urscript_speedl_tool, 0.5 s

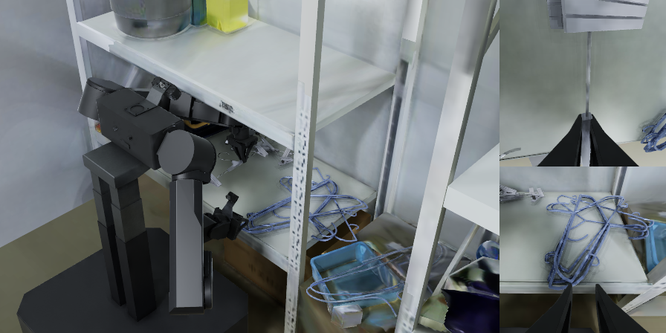R -22 1298 1485, 64 41 65, 72 0 -70, 23. L -23 1329 1860, 6 98 -20, 74 -17 -65, 7. Camera 1410, 0 59 81, 100 0 0

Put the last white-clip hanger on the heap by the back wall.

speedl(in_tool([0.000, 0.000, 0.000, 0.00, 0.00, 0.00]), a=5) # right
rq_move(194) # right
speedl(in_tool([0.001, -0.001, 0.001, 0.00, 0.00, 0.00]), a=5) # left
rq_move(255) # left
